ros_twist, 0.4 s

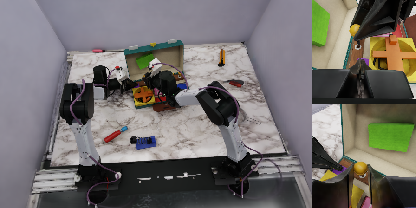R 478 73 92, 77 61 -15, 62 -78 0, 27. L 457 135 60, 25 -96 -15, -97 -25 -7, 0. Camera -127 40 890, 48 -1 -88, -5 -100 -2

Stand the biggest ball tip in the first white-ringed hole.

right_twist: {linear: {x: -0.001, y: -0.001, z: -0.029}, angular: {x: 0.00, y: 0.00, z: 0.00}}
right_gripper: {position: 0.000}
left_twist: {linear: {x: 0.000, y: 0.000, z: 0.000}, angular: {x: 0.00, y: 0.00, z: 0.00}}
left_gripper: {position: 0.000}
